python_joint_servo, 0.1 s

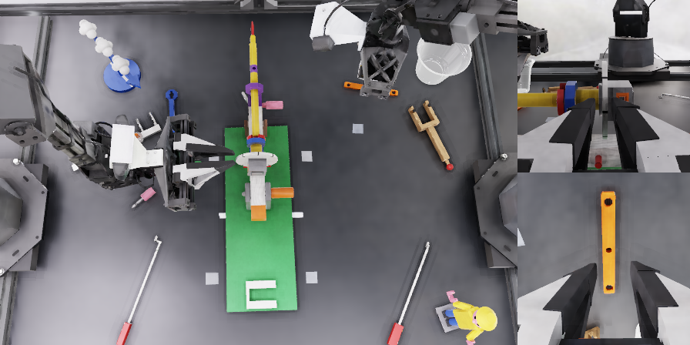R joints -43 11 26 -2 52 -29, 249 -206 61, 3 0 -100, 98 -20 3, 24. L joints 17 35 54 16 -102 -1, 72 49 112, 3 -97 22, -100 -3 0, 12. Camera -156 -7 800, 29 1 -96, -1 -100 -1
right.servo_j([-0.742, 0.188, 0.449, -0.042, 0.913, -0.508])
right.gripper.move(0.024)
left.servo_j([0.294, 0.603, 0.949, 0.274, -1.781, -0.009])
left.gripper.move(0.012)

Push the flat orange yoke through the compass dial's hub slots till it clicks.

right.servo_j([-0.719, 0.214, 0.417, -0.050, 0.926, -0.482])
right.gripper.move(0.025)
left.gripper.move(0.013)
